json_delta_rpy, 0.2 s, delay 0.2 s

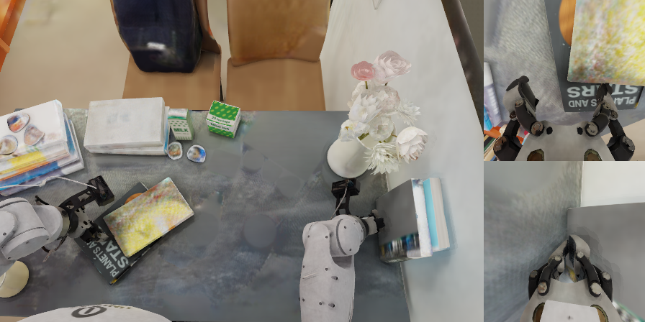R 328 -516 20, 31 -67 -68, 0 -71 70, 0. L 324 229 39, 26 -19 -95, -77 -63 -9, 113. Camera 161 -176 871, 37 2 -93, 1 -100 -2

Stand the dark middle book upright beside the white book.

{"right": {"position": {"x": 0.4, "y": -4.3, "z": 0.1}}}
